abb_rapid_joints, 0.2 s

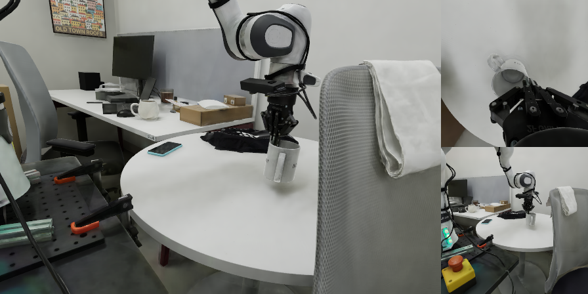R joints -2 35 -9 -107 7 139 -5, 618 -112 114, -4 1 -100, 17 99 0, 6. Camera 71 -529 322, 61 73 -32, 78 -63 6
MoveAbsJ [-1.9,35.2,-9.0,-107.0,7.4,139.4,-5.2], vmax, fine, tool0;
g_MoveTo 6.1;

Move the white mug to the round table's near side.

MoveAbsJ [0.4,28.9,-9.3,-118.3,7.0,146.3,-3.1], vmax, fine, tool0;
g_MoveTo 0.0;
